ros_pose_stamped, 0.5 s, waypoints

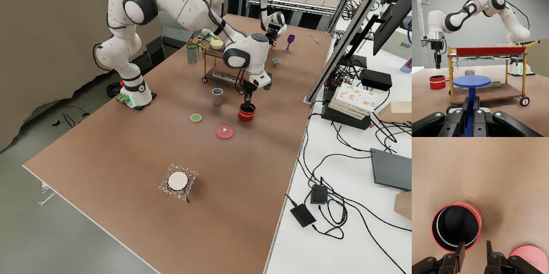R 665 -367 128, 2 2 -100, 30 -96 -1, 33. L 519 281 159, -22 -98 1, -98 22 -1, 9. Camera 825 -1088 780, -30 52 -80, 87 49 -1
right_pose: {position: {x: 0.6647, y: -0.3675, z: 0.1282}, orientation: {x: -0.989, y: -0.149, z: -0.013, w: 0.009}}
right_gripper: {position: 0.0332}
left_pose: {position: {x: 0.5194, y: 0.2810, z: 0.1594}, orientation: {x: 0.437, y: -0.551, z: 0.448, w: 0.552}}
left_gripper: {position: 0.0095}

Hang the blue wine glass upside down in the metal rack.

right_pose: {position: {x: 0.6752, y: -0.3681, z: 0.1210}, orientation: {x: -0.991, y: -0.137, z: 0.000, w: 0.003}}
right_gripper: {position: 0.0328}
left_pose: {position: {x: 0.5021, y: 0.1211, z: 0.1711}, orientation: {x: 0.476, y: -0.526, z: 0.472, w: 0.523}}
left_gripper: {position: 0.0000}
